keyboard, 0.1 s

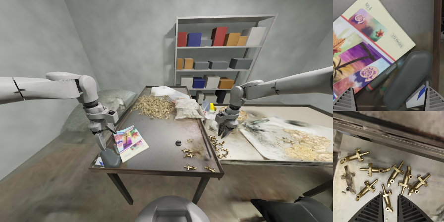R 395 538 491, -1 100 0, -23 -1 97, 23. L -342 451 384, 0 100 0, -5 0 -100, 110. Base. Camera 573, -1 54 84, 100 1 0

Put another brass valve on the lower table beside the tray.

R> a22 r9 s3 L> x1
